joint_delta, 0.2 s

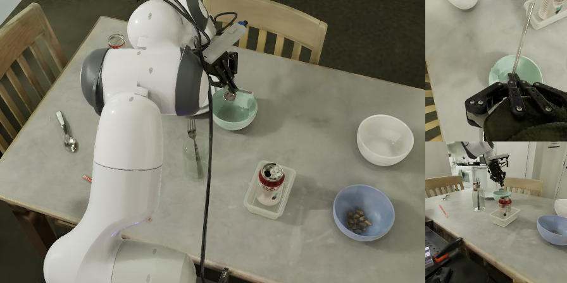R joints 10 42 1 -85 -35 111 -35, 669 5 129, -8 -56 -83, -89 41 -19, 6. Camera -290 -264 1227, 56 19 -80, 32 -95 0

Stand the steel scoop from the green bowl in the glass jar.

R501499499499500501504494
